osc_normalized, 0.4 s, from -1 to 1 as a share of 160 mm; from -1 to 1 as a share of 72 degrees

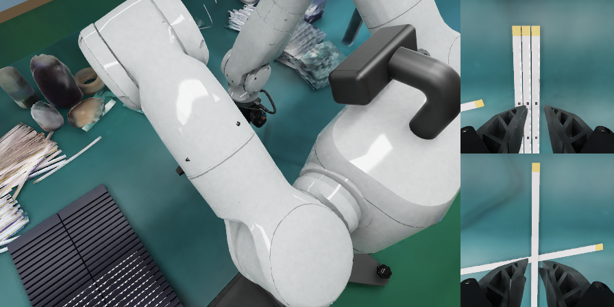R 341 -82 64, 1 1 -100, -1 100 1, 18. L 330 90 38, 0 0 -100, 0 100 0, 18. Camera -9 310 798, 36 -36 -86, -71 -71 0

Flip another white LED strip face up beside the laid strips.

[-0.001, -0.006, -0.147, 0.000, 0.000, 0.000, 0.54, 0.000, 0.000, 0.000, 0.000, 0.000, 0.000, 0.53]
